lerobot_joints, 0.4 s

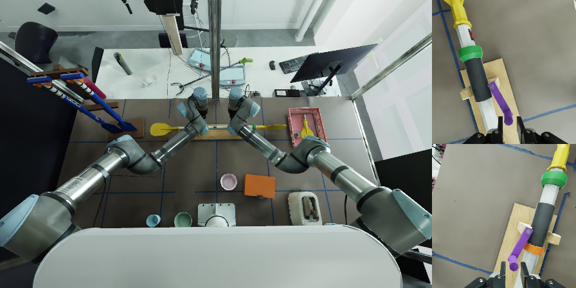R joints 52 -26 55 -87 123 121, 721 -123 163, 0 0 -100, -96 -28 0, 24. L joints -52 -160 -47 -96 -124 -122, 722 81 162, -1 0 -100, 96 -28 -1, 24. Camera 152 -4 1276, 32 0 -95, -2 -100 -1
{"right_j1.pos": 52.4, "right_j2.pos": -26.3, "right_j3.pos": 54.6, "right_j4.pos": -87.3, "right_j5.pos": 122.8, "right_j6.pos": 121.1, "right_grip.pos": 28, "left_j1.pos": -51.6, "left_j2.pos": -160.0, "left_j3.pos": -47.2, "left_j4.pos": -96.2, "left_j5.pos": -124.2, "left_j6.pos": -122.4, "left_grip.pos": 27}

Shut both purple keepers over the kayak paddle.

{"right_j1.pos": 49.7, "right_j2.pos": -33.1, "right_j3.pos": 63.8, "right_j4.pos": -88.3, "right_j5.pos": 121.3, "right_j6.pos": 101.5, "right_grip.pos": 20, "left_j1.pos": -48.6, "left_j2.pos": -153.0, "left_j3.pos": -57.4, "left_j4.pos": -94.5, "left_j5.pos": -122.5, "left_j6.pos": -103.2, "left_grip.pos": 19}
